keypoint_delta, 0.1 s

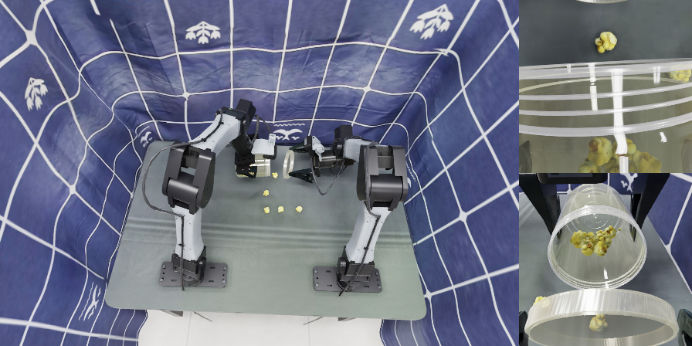R 125 846 544, -96 27 7, 7 -3 100, 94. L -7 858 546, 31 95 1, -3 2 -100, 94. Camera 947, 1 86 51, 100 -1 0

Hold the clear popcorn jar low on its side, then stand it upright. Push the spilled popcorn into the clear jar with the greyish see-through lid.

R497505497498489509497497488 L504505500496500509495503488
